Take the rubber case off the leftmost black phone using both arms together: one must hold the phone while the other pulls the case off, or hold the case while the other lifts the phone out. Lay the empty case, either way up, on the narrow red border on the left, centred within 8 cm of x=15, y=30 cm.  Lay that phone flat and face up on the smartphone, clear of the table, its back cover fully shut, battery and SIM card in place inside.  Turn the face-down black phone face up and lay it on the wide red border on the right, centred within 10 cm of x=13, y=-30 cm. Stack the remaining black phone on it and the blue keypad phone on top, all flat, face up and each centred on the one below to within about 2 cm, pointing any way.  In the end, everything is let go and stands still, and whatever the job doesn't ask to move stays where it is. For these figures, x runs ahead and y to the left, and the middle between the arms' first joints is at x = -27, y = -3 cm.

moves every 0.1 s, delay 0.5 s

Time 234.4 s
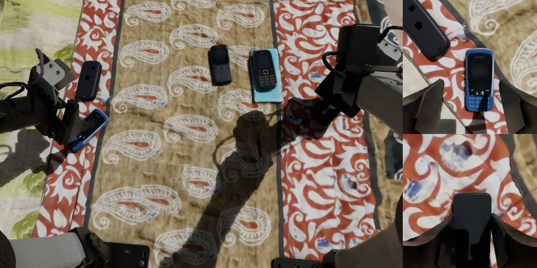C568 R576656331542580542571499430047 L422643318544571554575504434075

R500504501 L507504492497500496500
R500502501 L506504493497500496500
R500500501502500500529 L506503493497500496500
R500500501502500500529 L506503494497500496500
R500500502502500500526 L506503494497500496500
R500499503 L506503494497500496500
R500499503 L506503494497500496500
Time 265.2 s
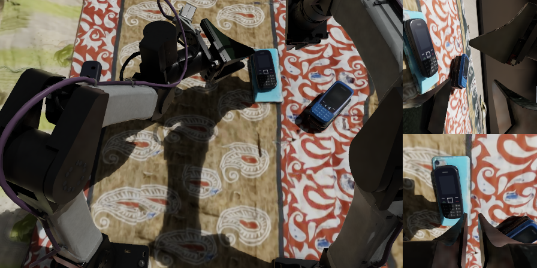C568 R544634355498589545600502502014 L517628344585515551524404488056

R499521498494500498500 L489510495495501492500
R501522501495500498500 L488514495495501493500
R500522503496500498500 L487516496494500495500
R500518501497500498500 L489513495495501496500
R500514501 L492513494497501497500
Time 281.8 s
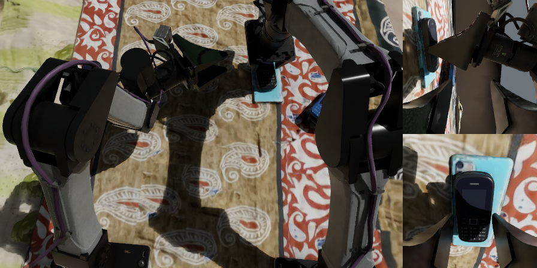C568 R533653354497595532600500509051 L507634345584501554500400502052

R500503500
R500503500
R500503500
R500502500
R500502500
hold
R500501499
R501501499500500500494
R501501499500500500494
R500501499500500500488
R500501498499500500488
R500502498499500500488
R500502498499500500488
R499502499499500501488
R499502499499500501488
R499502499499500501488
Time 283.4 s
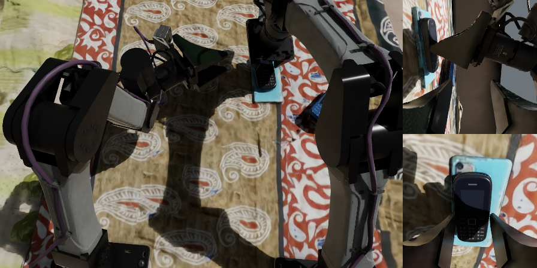C568 R533653355497594533600500509044 L507634345584501554500400502052

R499503498499500501488
R498503498499499501490
R498503498499499501492
R499503498499500501494
R499503498499500501495
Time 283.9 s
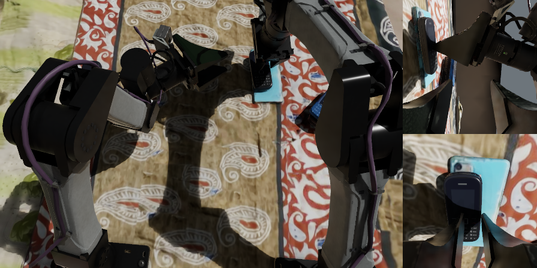C568 R533652355498594533600499509021 L507634345584501554500400502052

R498503498
R498503498
R499503498
R499503498499499501504
R499502498
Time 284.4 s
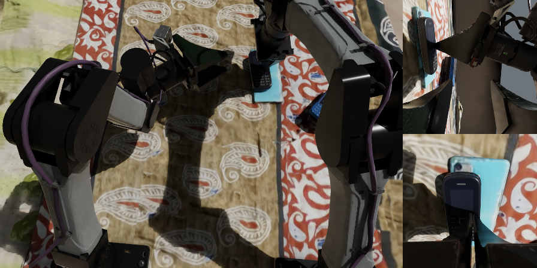C568 R533652355498594533600499509001 L507634345584501554500400502052

R499501498
R498499498
R499497498
R499495498
R498494499
R498489498
R499485498
R499481498
R499479497
R499482495
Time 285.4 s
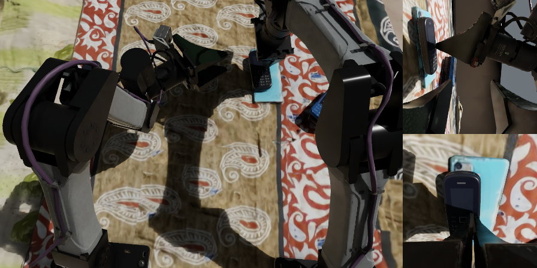C568 R533652355498594533600499509000 L507634345584501554500400502052

R499488494
R500496492497499501500
R499499494
R499502495
R499501496
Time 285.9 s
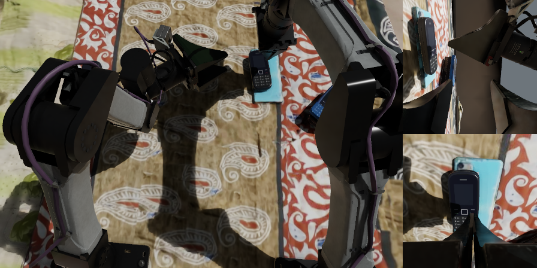C568 R533644356498594535600499509000 L507634345584501554500400502052

R499501496
R499501497
R499501497
R499501497
R499501497
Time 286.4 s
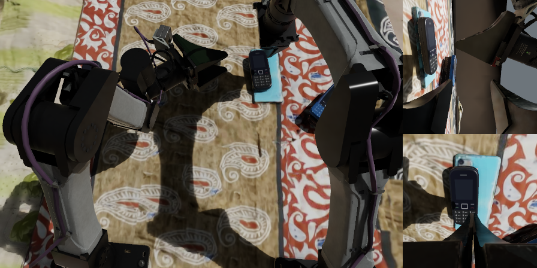C568 R533642355498594534600499509000 L507634345584501554500400502052

R499501497
R499501497
R499501497
R499501497
R499501497
R499501497499500500514 L489494501
R499502497499500500506 L479489502
R499503497499500500507 L469486500496499501500
R498504497 L464481497492498501500
R497506497499500500514 L472482490486498502500
R497507496499500500510 L482487486481498503500
R496508496499500500515 L487498483475497503500
R495507496499500500510 L488506482471496504500
R494505499501500501515 L485510483469495504500
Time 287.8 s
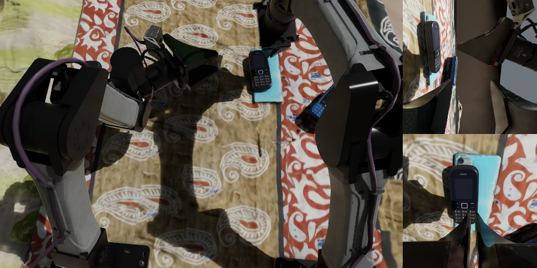C568 R533642355498594533600499509008 L500634346583503556501400505052

R494505500501500501510 L484510483468493504500
R494504501502501501514 L483510483468492504500
R494502503503501501509 L483511482467492505500
R494503504503501501515 L482511482466492505500
R494502504504501501510 L482510482467491505500
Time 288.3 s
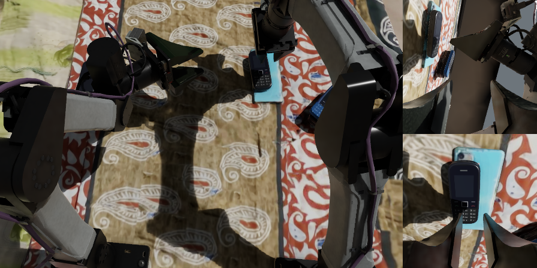C568 R533644353498595531600499509030 L493629342581517557503403525052

R494502505504501501514 L483504484469491504500
R494502505504501501508 L483500484470491504500
R494501506505501502510 L483498484470492504500
R494503506505501502505 L483498483470492505500
R495504506505501501500 L483499480469492505500
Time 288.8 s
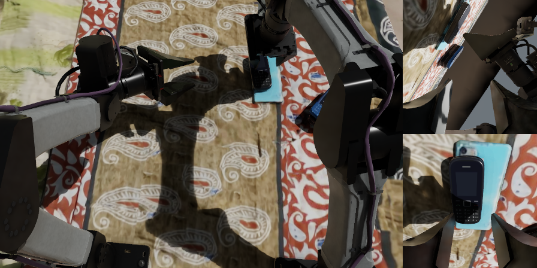C568 R532647352499596528600499509052 L487633336576540552505418557052

R495503507505501501500 L484499478469492505500
R495504508505500501500 L483498476469491504500
R495505508505500501500 L483498476469491504500
R496507507505500501500 L483499475468492504500
R496508507505500501500 L484499474467492505500
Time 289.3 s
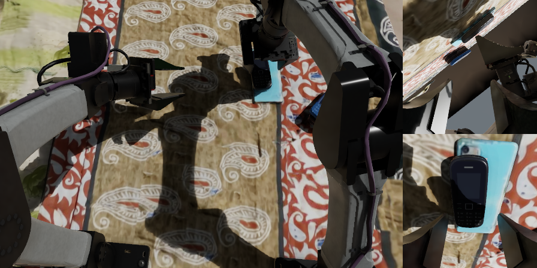C568 R531650351499596527600499509067 L482635332569560541503441581052

R496508507504501501500 L484503474467492505500
R496505508505500501500 L485507472466492504500
R496504508505500501500 L488507474472494503500
R496504506504500501500 L493507479479495502500
R496501506504500501500 L496506483485497501500
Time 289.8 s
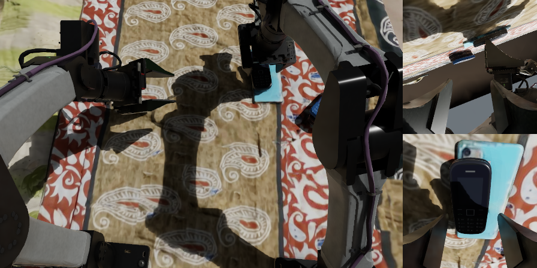C568 R531653351498596528600499509067 L476635327563573527498467594052

R496500507504500501500 L497506487489497501500
R496501506504500501500 L497508488490498501500
R496501505503500501500 L497510488490498501500
R497501505503500501500 L497511488490498501500
R497501505503500501500 L497510488490498501500
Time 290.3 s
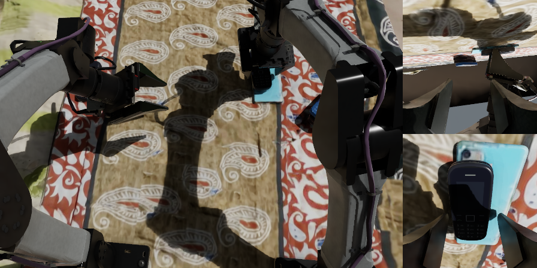C568 R531656351498596529600499509067 L473637323559580512493490599052

R497500505503501501500 L498507488491498501500
R497501505503501501500 L498505488492498500500
R497500505503501501500 L498504488492498500500
R497500505503500501500 L498504489492498500500
R497501505503500501500 L498503489493498500500
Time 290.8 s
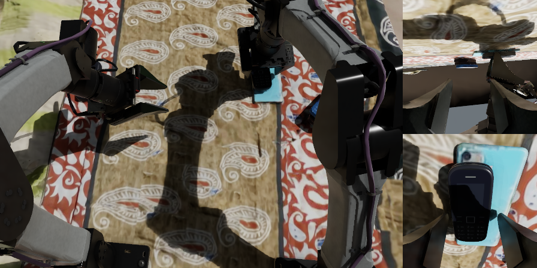C568 R531656351498596529600499509067 L472639323559580510493493599052

R497501505503500501500 L498503489493498500500
R497501505503500501500 L498503489493498500500
R497501505503500501500 L498503490493498500500
R497501505503500501500 L498503490493498500500
R497500504 L498502491493498500500
R498499503 L499502491493498500500
R498498502 L499502491494498500500
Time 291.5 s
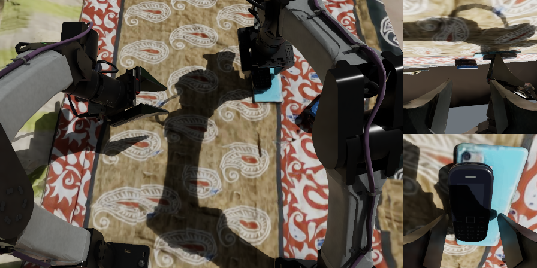C568 R531656351498596529600499509067 L472640322559581509493494600052

R498498502 L499502491494498500500
R499498501 L499502491494499500500
R499498501 L499501492494499500500
R499498500 L499501492494499500500
R499498500 L499501492494499500500
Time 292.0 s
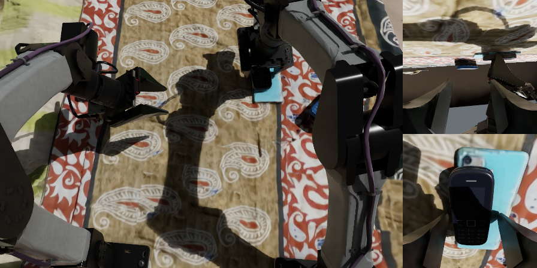C568 R531657352498595531600500509067 L472640322559581509492495600052

R499498500 L499501492494499500500
R499498500 L499501492494499500500
R499498500 L499501492495499500500
R499498500 L499501493495499500500
R499498500 L499500495497499500500
R499498500 L499500496
L500500497
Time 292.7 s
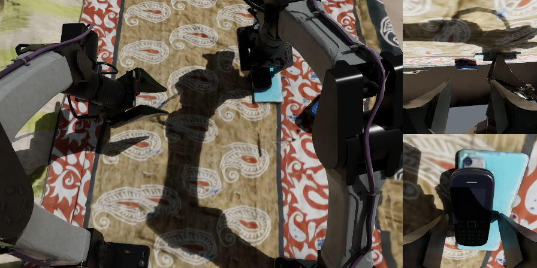C568 R531657352498595531600500509067 L472641322559581508492496600052

L500500497
L500500497
L500500497
L500500497
L500500497
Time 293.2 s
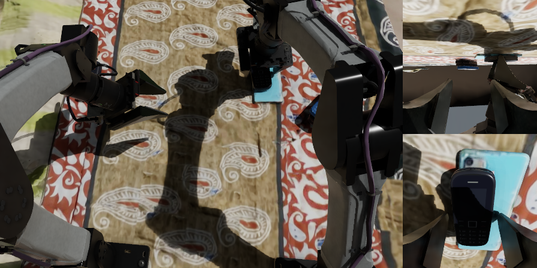C568 R530656352497595531600500509067 L472641321559581507491499600052

L500500497
L500500498
hold
hold
hold
R501500500500500499460
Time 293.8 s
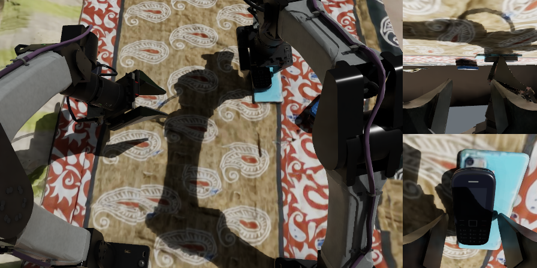C568 R530656352497595532600500509067 L472641320559581506491499600052

R501500500500500499460
R501500500500500499460
R501500500500500500460
R501500500500500500460
R501500500500500500460
R501495500
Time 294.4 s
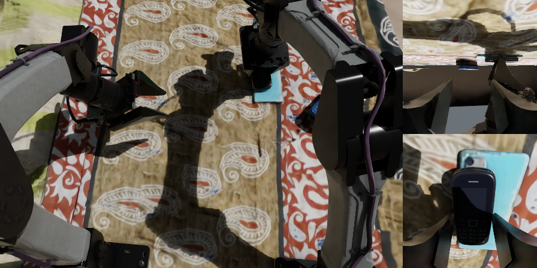C568 R530656352497595532600500509050 L472641320559581506490500600052

R501489500
R500478500
R500467500
R500457501
R501454499
R498459493
R494466486
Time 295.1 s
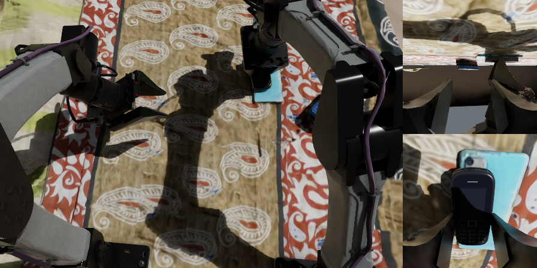C568 R530656352497595532600500509048 L472641320559581506490500600052

R484479475497500499490
R474489468497500499490
R480495474
R480501475
R481506476499503498490
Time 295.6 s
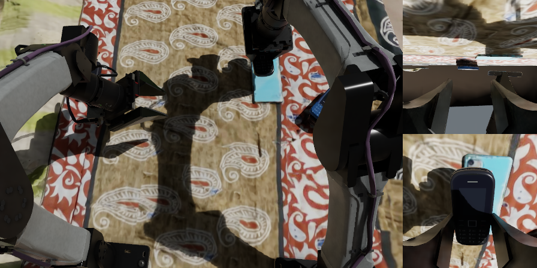C568 R529643355497594535600500509048 L472641320558581505490500600052

R486506479499504498490
R479503481502503498490
R476501483504503498490
R482501486504503498490
R480502485504503498490
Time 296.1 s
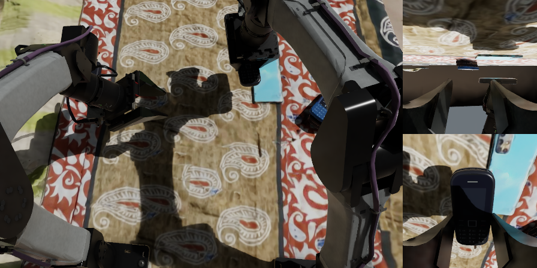C568 R519639344494595531599502512048 L472641320558581505490500600052

R479504484504504498490
R483504487504504498490
R481505486504503498490
R480506486504504498490
R488505492504504498490
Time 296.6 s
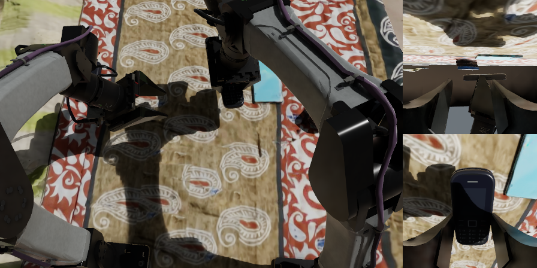C568 R509641332495596528599502512048 L472641320558581505490500600052

R491508496503504498490
R495511500504504498490
R500517502504503498490
R501520503503502498490
R502514506503502498490
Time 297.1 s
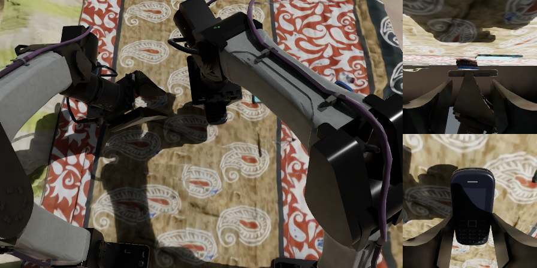C568 R500644323495596529599502512048 L472641320558581505490500600052

R501511509504502498490
R501512508504502498490
R503515506503502497490
R504516505502502497490
R503513506502502497490
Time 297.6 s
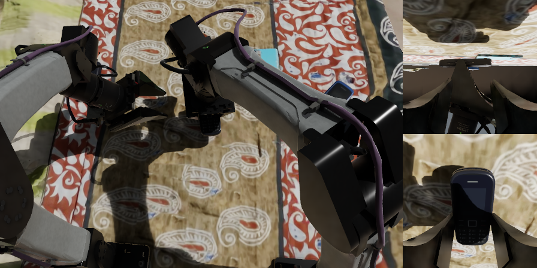C568 R497649320495596528599501511048 L472641320558581505490500600052

R503514506502501497490
R503516505501501497490
R504517504501501496490
R504515504501501496490
R504513504500501496490
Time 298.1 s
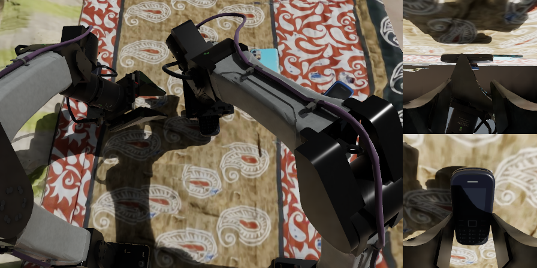C568 R497652320494595531599502510048 L472641320558581505490500600052

R505513503500501496490
R505513503500501496490
R505512503500501496490
R505512503500501496490
R505512503500501496490
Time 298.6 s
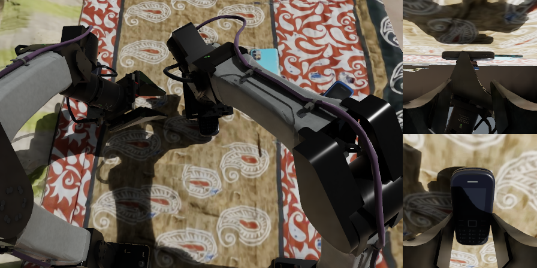C568 R496653321494595532599503510048 L472641320558581505490500600052

R505512503500501496490
R505512503500501496490
R505512503500501496490
R505512502499501496490
R504511501499501496490
R503510500499501497490
R502506500
R502506500
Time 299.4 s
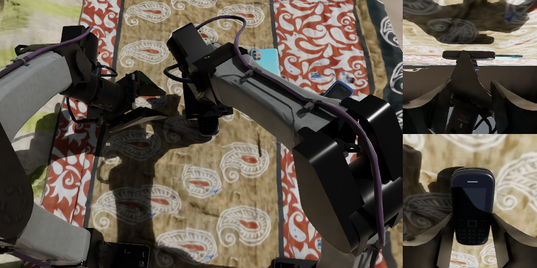C568 R496653321494594533599503510048 L472641320558581505490500600052

R501506499
R501505499
R501505499
R501505499
R501505499
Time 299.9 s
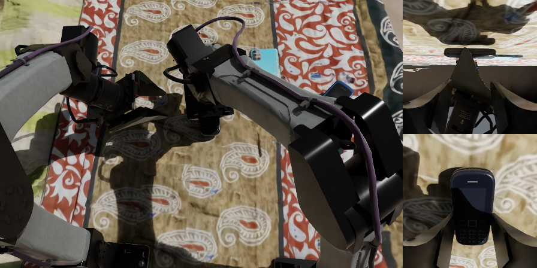C568 R497655322496594533600501510048 L472641320558581505490500600052

R501505499
R501505499
R501504499
R500502499
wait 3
R500502499
R500504499
R500505499
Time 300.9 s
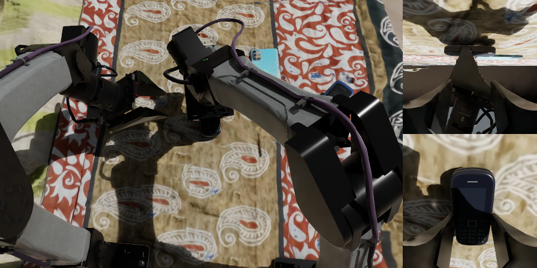C568 R498656322497595533600500509048 L472641320558581505490500600052

R500506500
R500504501
R500502501
R500501501500500500514
R500501500500500500507
R500501500500500500506
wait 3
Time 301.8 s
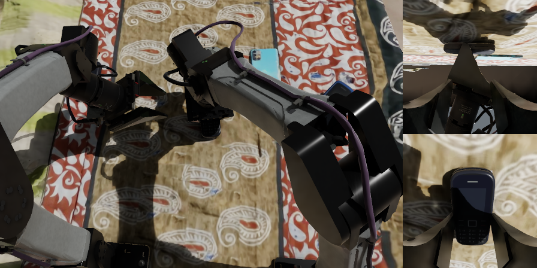C568 R498658322497595532600500509048 L472641320558581505490500600052

hold
R500496500
R500491500
R500491500
R500491500
R500491500
R500491501
R500491501
R500491501
R500493500
R500495500
R500495500
R500495500
R500495500
R500495500
R500495500
R500495500
R500495500
R500495500
R500495500
R500495500
R500495501
R499495501
R499496501
R500497500
R500498500
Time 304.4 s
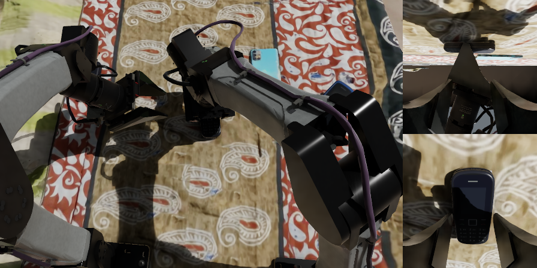C568 R498657322497595532600500509055 L472641320558581505490500600052

R500498500
R500498500
R500498500
R500498500
R500498500
R500498500
R500498500
R500498500
R500498500
R500498500
R500498500
R500498500
R500498501
R500498501
R500498501
R500498501
R499498501
R499498501
R499498501
R499498501
R499498501
R499498501
R500498500
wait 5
R500498500
hold
hold
hold
R500499500500500500460
R500499500500500500460
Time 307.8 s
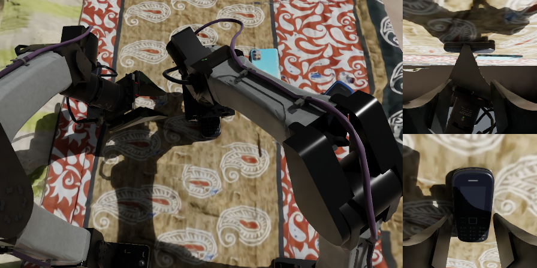C568 R497656322497595533600500509055 L472641320558581505490500600052

R500499500500500500460
R499499500500500500460
R499499500500500500460
R500499500
R500499501
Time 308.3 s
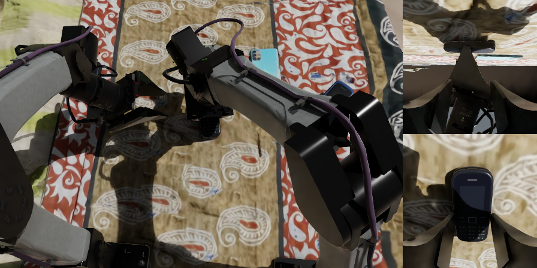C568 R498656322497595533600500509047 L472641320558581505490500600052

R499499500
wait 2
R500498501
R500497501
R499495501
R499494501
R499494502
R499492502
R499491502
R499486501
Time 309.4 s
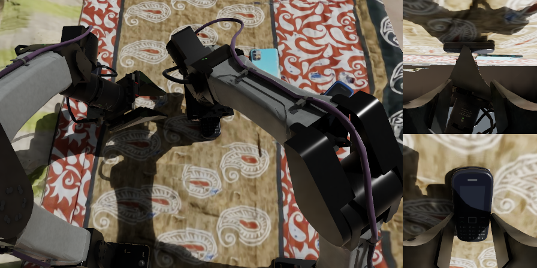C568 R498656322498595532600499509047 L472641320558581505490500600052

R499483501
R499483501
R500485501
R500491499
R501496499
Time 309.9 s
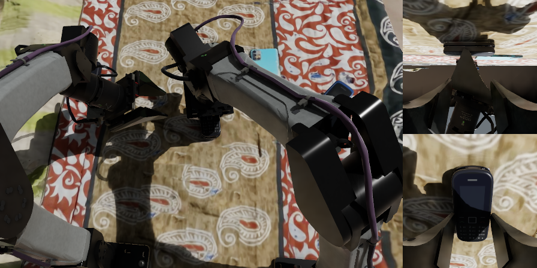C568 R498654322498595532600499509047 L472641320558581505490500600052

R500498500
R499498501
R499498501
R499498502
R499498502
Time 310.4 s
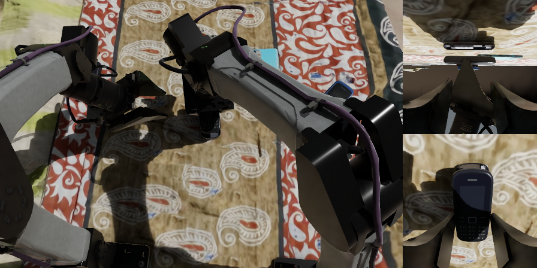C568 R497649322498595532600499509047 L472641320558581505490500600052

R499498502
R499498502
R499498502
R499498502
R499498502
R499498501
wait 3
R501494500
R502488500500499501490
R505480499500499503490
R507474499499499504490
R508481497497499510490
R510489498496499516490
R511501496495498522490
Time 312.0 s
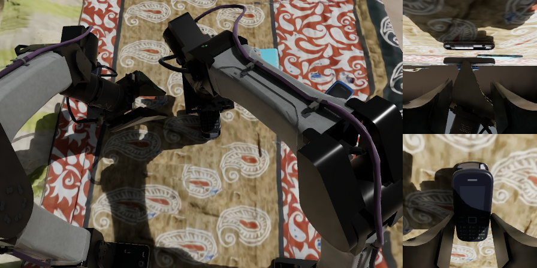C568 R497648322498595532600500509047 L472641320558581505490500600052

R508511493494497525490
R501514497495495529490
R495511501498494532490
R493507503500494533490
R492503503501494534490
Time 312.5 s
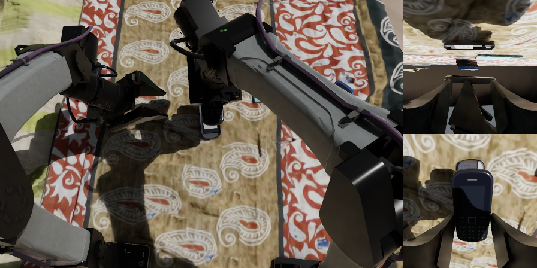C568 R500638322489593534599509507047 L472641320558581505490500600052

R492500504502494535490
R493499504502494535490
R494499503502494535490
R495497502503494536490
R496498500503494536490
